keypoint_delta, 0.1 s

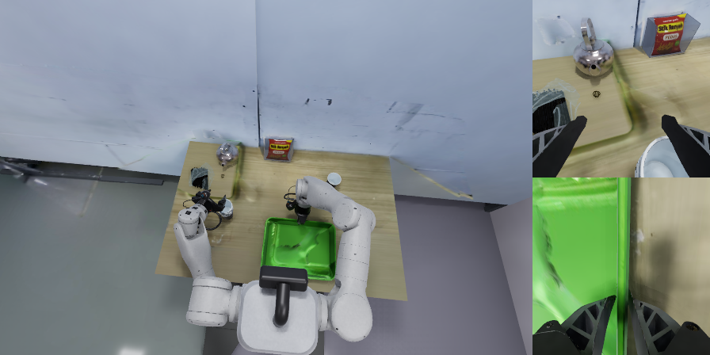R 188 1287 363, -4 94 -34, 9 34 94, 19. L -216 1153 463, 28 61 74, 94 -3 -34, 82. Camera 1319, 2 90 43, 100 -2 0

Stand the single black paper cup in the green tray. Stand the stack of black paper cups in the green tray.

R500500501500498496501501504
